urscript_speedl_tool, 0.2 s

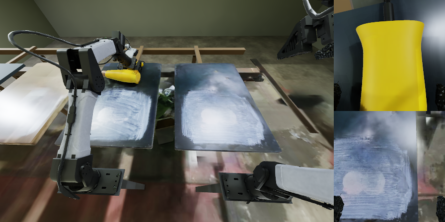R 342 151 284, 3 86 50, 100 0 -5, 94. L -226 434 667, 19 83 52, 95 -2 -32, 94. Camera 453, -1 81 58, 100 2 0

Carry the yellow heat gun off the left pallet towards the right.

speedl(in_tool([0.000, 0.000, 0.000, 0.00, 0.00, 0.00]), a=5) # right
rq_move(0) # right
speedl(in_tool([0.009, -0.002, 0.000, -0.01, 0.03, 0.02]), a=5) # left
rq_move(11) # left
